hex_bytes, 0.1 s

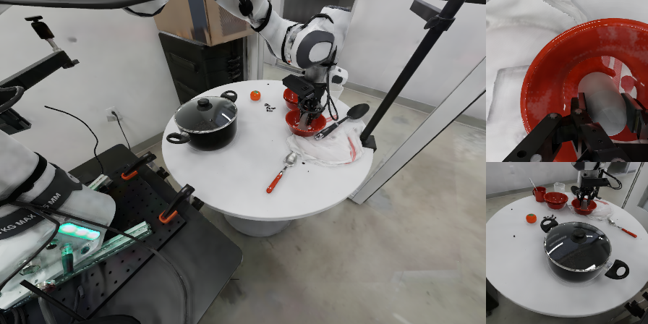R 240 418 576, -1 100 -3, -37 2 93, 39. Camera 472, -3 76 65, 100 4 0

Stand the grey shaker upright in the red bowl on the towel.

7FB8067FD800800800FFD
